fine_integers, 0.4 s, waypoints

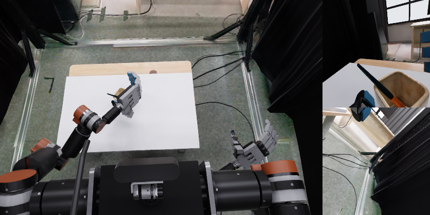R 287 -478 139, 78 0 -63, -3 100 -3, 142, tips -102 -34 150, -164 -200 127, -135 -219 125, -105 -237 123. L 533 175 164, 56 76 -34, 83 -52 19, 121, tips -103 43 146, -145 187 137, -113 200 137, -82 212 136. Camera -31 -31 1306, 38 -2 -92, -5 -100 0
28719,-47774,13902,-478,22493,-205,14152,-10162,-3359,14955,-16379,-20038,12700,-13458,-21871,12480,-10528,-23670,12270,53308,17452,16353,-19173,-12369,-14974,12100,-10289,4286,14553,-14547,18744,13690,-11342,19974,13718,-8205,21243,13622

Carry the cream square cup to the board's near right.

28719,-47774,13902,-478,22493,-205,14152,-10167,-3360,14955,-16379,-20038,12700,-13458,-21871,12480,-10528,-23670,12270,52989,17708,11329,-19261,-12696,-14846,13101,-10313,4124,14596,-14904,19284,13437,-11679,20527,13500,-8540,21836,13434
